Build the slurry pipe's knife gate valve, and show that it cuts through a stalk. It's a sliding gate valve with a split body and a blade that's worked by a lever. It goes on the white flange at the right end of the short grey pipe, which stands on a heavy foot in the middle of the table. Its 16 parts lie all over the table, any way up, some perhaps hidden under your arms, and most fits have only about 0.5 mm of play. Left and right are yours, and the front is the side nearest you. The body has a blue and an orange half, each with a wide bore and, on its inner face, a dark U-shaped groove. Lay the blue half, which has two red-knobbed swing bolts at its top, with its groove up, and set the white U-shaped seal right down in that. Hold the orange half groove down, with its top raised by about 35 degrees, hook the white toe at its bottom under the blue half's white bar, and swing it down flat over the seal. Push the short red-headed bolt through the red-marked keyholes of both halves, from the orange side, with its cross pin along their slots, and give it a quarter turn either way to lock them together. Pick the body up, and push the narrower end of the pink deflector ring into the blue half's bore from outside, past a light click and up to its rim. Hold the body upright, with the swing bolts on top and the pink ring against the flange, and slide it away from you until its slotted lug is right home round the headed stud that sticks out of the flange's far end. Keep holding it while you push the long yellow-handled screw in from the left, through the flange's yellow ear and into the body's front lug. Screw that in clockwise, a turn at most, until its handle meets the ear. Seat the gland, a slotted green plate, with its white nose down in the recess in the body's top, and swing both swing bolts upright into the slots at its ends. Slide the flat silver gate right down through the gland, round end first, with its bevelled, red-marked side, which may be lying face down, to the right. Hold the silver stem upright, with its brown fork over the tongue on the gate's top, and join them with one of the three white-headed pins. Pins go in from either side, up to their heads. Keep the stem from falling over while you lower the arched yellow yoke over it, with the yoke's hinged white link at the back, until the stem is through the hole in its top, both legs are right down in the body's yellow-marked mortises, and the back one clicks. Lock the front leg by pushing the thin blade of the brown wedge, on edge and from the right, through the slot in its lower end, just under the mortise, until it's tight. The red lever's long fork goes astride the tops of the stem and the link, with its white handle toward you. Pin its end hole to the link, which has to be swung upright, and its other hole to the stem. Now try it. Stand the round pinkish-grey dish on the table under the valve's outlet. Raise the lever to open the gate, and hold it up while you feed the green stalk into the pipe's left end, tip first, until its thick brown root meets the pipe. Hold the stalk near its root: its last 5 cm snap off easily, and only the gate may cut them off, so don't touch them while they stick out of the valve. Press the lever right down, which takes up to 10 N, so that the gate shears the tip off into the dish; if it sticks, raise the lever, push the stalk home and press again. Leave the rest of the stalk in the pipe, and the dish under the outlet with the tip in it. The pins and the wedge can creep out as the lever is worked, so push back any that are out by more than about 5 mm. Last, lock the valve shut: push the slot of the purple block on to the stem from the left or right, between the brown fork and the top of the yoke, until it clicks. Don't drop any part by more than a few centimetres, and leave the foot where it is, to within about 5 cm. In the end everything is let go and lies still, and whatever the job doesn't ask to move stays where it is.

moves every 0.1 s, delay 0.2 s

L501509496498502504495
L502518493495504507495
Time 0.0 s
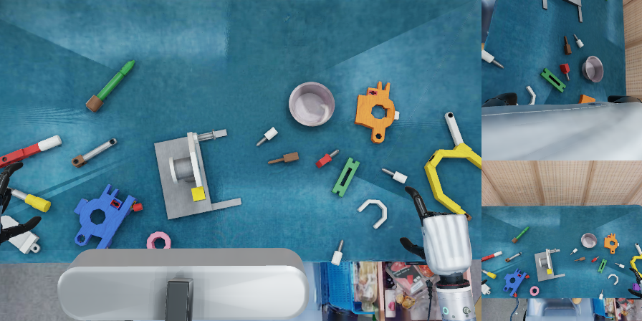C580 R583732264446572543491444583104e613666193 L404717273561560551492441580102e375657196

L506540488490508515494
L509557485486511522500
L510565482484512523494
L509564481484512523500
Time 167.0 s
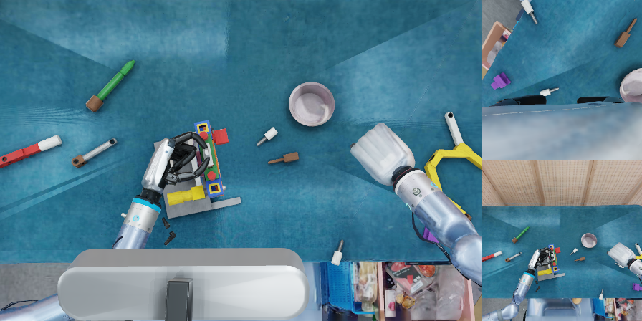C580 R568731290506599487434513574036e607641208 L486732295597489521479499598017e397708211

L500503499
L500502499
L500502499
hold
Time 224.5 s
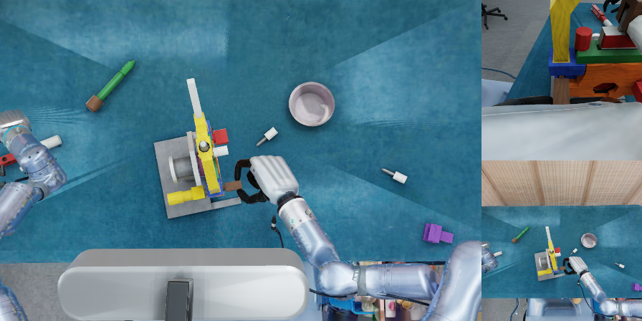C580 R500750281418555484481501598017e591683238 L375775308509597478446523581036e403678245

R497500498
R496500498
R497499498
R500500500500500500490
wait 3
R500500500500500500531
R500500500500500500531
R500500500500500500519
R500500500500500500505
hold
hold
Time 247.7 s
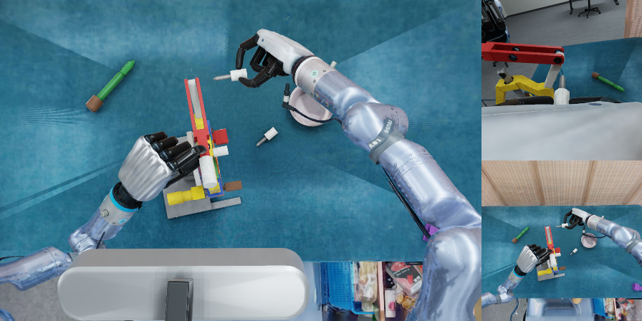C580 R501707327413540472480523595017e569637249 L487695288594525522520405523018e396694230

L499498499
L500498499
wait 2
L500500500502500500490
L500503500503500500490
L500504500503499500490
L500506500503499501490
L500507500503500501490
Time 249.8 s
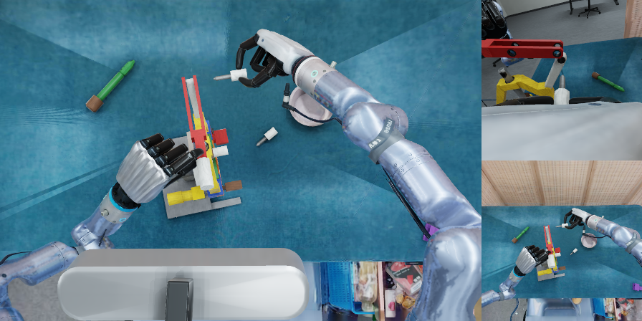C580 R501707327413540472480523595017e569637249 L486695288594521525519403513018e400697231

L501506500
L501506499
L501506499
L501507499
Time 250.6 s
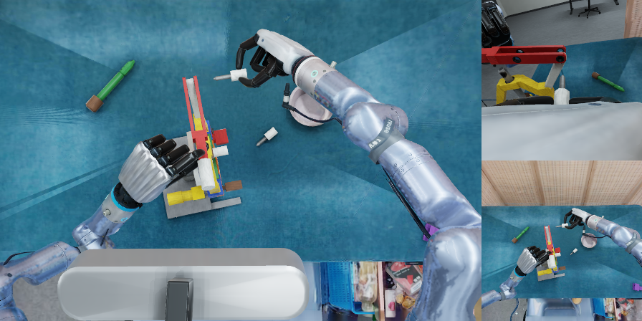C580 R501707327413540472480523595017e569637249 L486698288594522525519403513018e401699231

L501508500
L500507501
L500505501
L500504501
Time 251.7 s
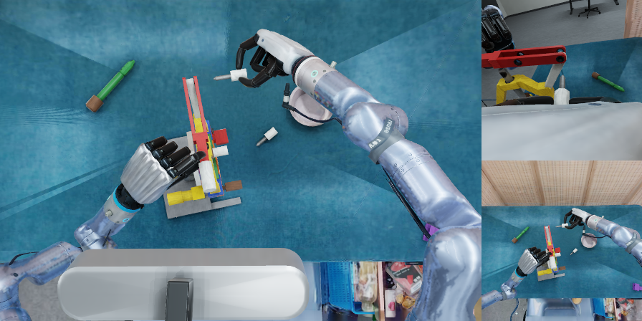C580 R501707327413540472480523595017e569637249 L486701288594522525519403513018e403701231

L500500500501499496490
hold
hold
hold
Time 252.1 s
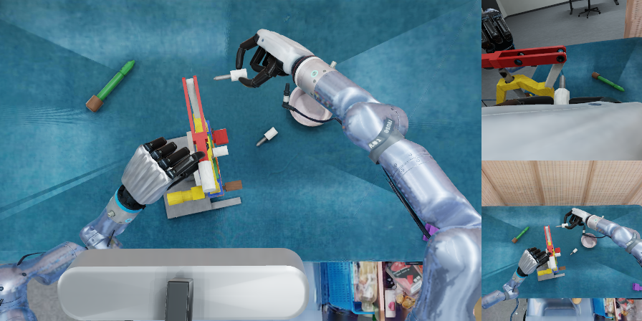C580 R501707327413540472480523595017e569637249 L486701288595518526515402512018e405703230

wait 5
L501500500499500498490
L501500500499499497490
L500500500500499497490
L500500501500499496490
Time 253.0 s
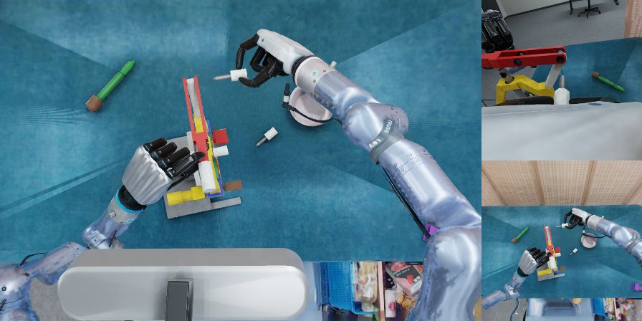C580 R501707327413540472480523595017e569637249 L486701288595516526513402513018e406704230

hold
hold
hold
hold
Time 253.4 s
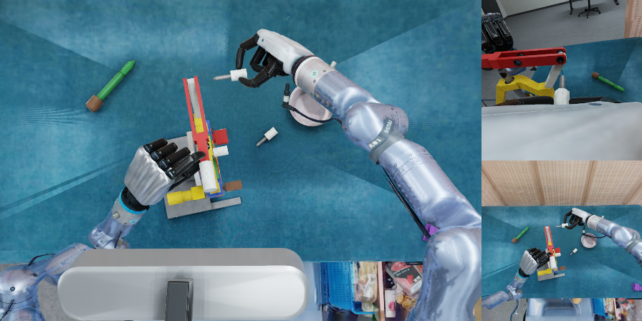C580 R501707327413540472480523595017e569637249 L486701288596512527509401513018e408706230

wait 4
L500500500499500500490
hold
L500501501498499500490
hold
L500500500498499500490
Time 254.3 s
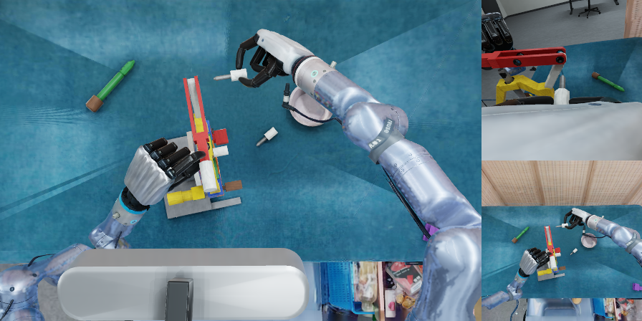C580 R501707327413540472480523595017e569637249 L486700288596512527508401514018e408706230

L500500501497499500490
hold
hold
hold
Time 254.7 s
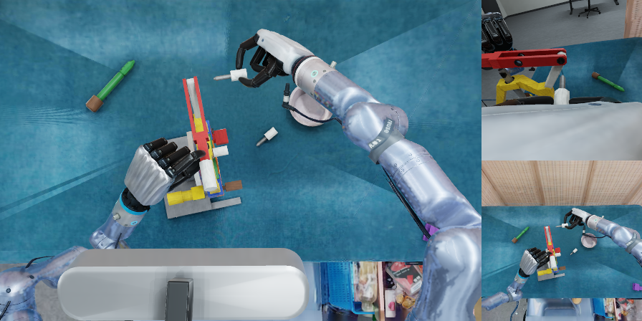C580 R501707327413540472480523595017e569637249 L486701288595512527508402516018e407706229

hold
hold
hold
hold
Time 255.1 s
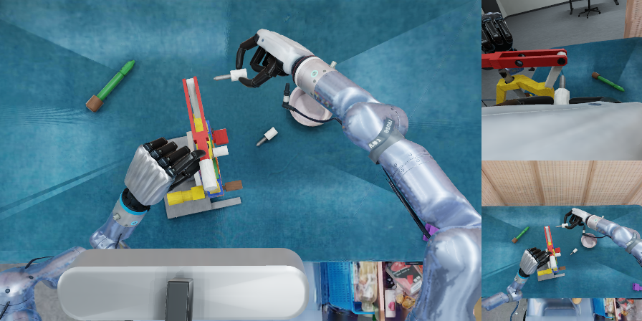C580 R501707327413540472480523595017e569637249 L486701288595513528508402517018e407706229

hold
R497499500
R494499499501500501490
R493499499
R493500498
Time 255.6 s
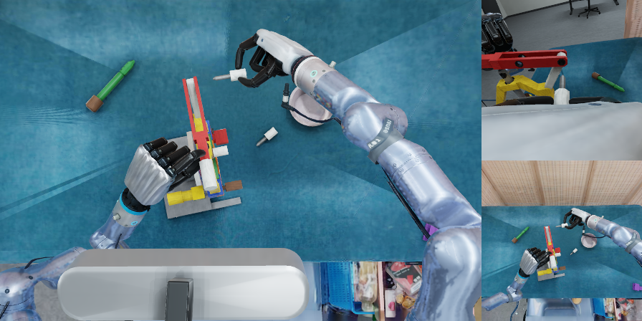C580 R501706327412540473480522595017e569637249 L486701288595513528508402517018e407706229

R493500498501499500490
R493501498
R493500498501499501490
R492499498
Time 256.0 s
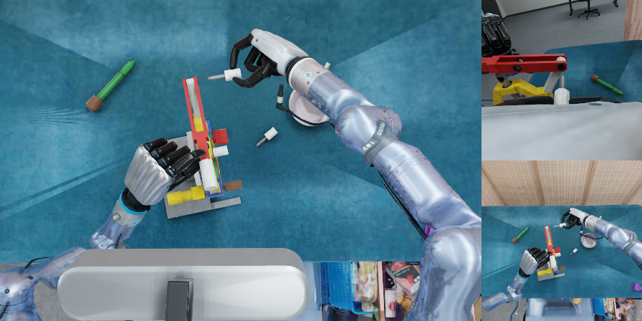C580 R498706327412540473480521596017e568637249 L486701288595513528508402517018e407706229

R493500498
R492500497
R496501498
R498501499
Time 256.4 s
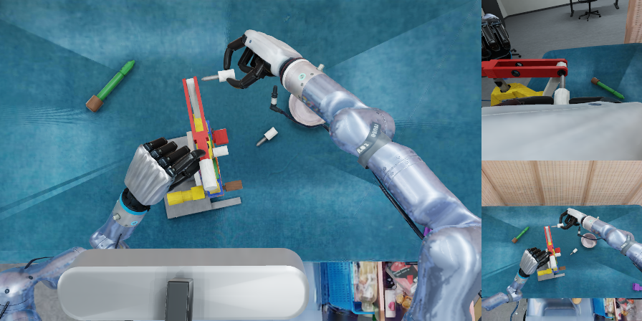C580 R495706326412539473479520596017e567637249 L486701288595513528508402517018e407706229

hold
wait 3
R500500500501500501490
R499500499
R497501498
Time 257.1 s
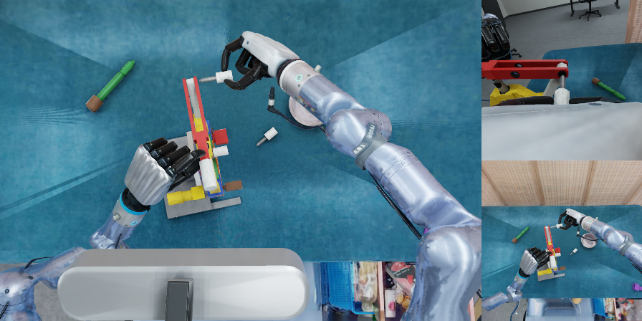C580 R495706326412539473479520596017e567637249 L486701288595513528508402517018e407706229

R495500498
R496500498
R496501498
R496501498
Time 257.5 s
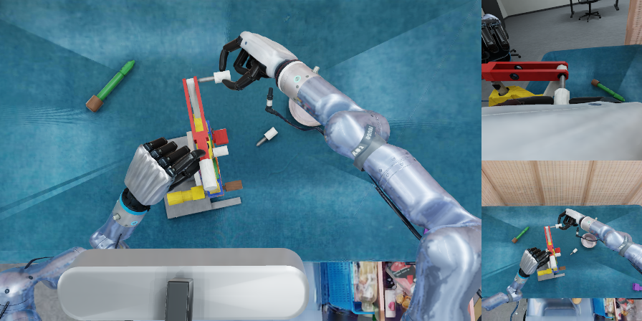C580 R494706325412539473479519596017e567637249 L486701288595513528508402517018e407706229

R496500499
R496501499
R497501499
R497500499
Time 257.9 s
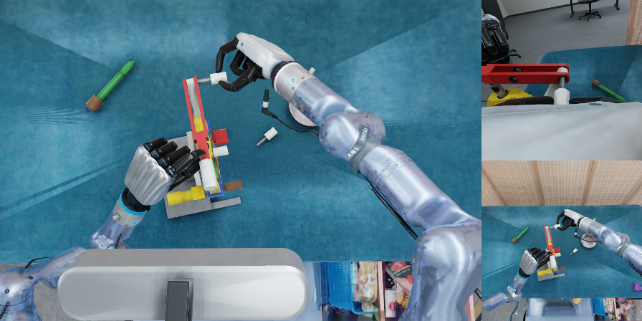C580 R492706325412539473479519596017e566636249 L486701288595513528508402517018e407706229

R497500499
R498500499
R498500499
hold
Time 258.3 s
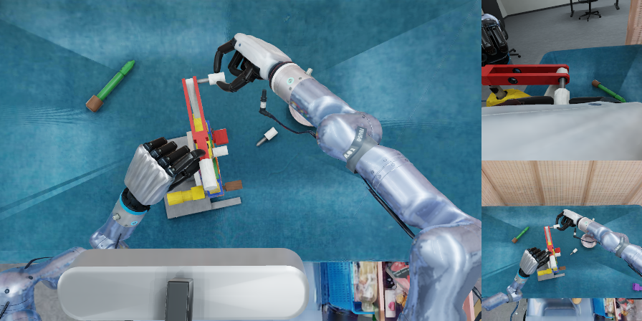C580 R491706325412539473479519596017e565636249 L486701289595513528508402517018e407706229

hold
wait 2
L501500499
hold
R499499499500499500514
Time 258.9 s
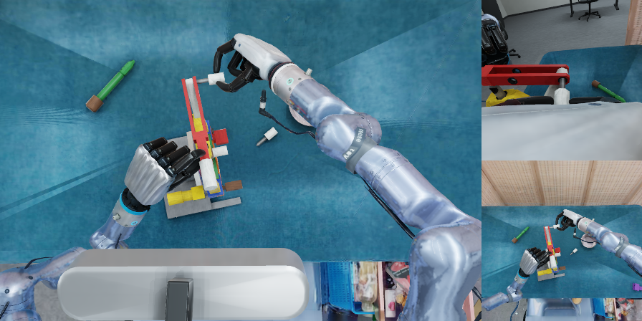C580 R491706325412539473479519596017e565636249 L486701288595513528508402517018e407706229

R500499500500499500510
R498500499500500500508
R496500499
R494500498
R496501499
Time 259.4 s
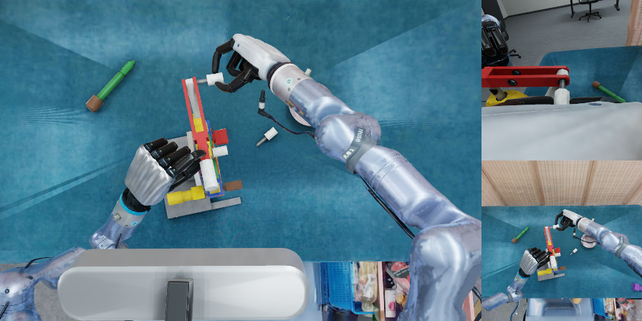C580 R490706324412538473478519596018e565636249 L486701288595513528508402517018e407706229

R496501499
R496501499
R496501499
R495501498
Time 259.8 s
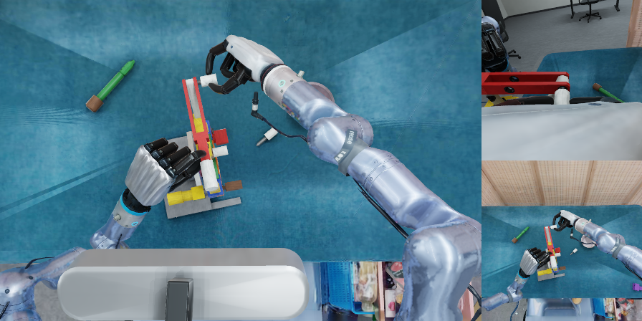C580 R488706324412538473479519596018e563635250 L486701288595513528508402517018e407706229

R495501498
R496501498
R496501498
R497501499 Le502498505
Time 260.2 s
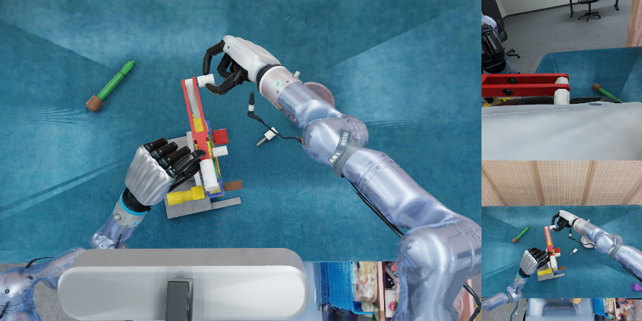C580 R486706324412539473479519596018e561634250 L486701288595513528508402517018e407706229

R497501498 Le502497505
R497501498
R496501498
R495501497
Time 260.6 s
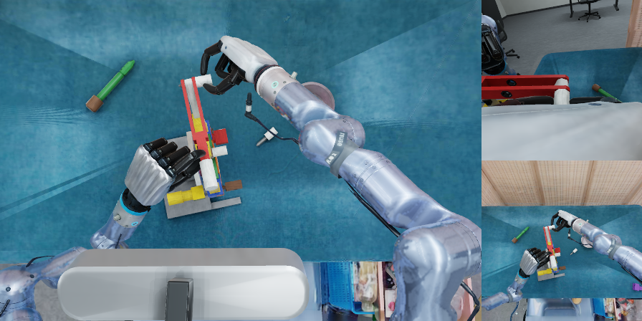C580 R485706324412539473479518596018e560634250 L486701288595513528508402517018e407705230

R496501497
R497501497
R498501497
R498501497
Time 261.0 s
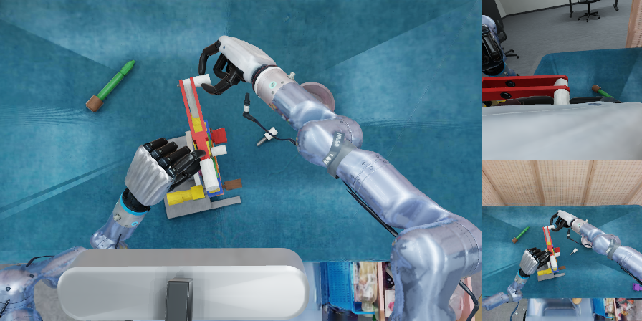C580 R485706324412539474479518596018e559634250 L486701288595513528508402517018e407705230

R498501497
R498501497
R498501497
R498501498
R498501498
R499501498
R500501498
R501501498
R502501498
R503501499
R503501499500499499523
